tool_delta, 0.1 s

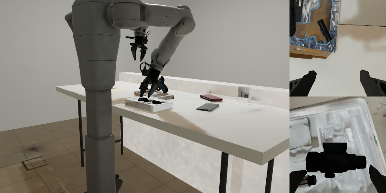R 2 234 1271, -36 87 -33, -54 9 84, 81. L -45 31 1591, -6 97 -25, -75 -21 -62, 57. Camera 282, 0 18 98, 100 0 0

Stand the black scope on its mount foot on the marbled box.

R500500504500500500501 L500500500500500500502
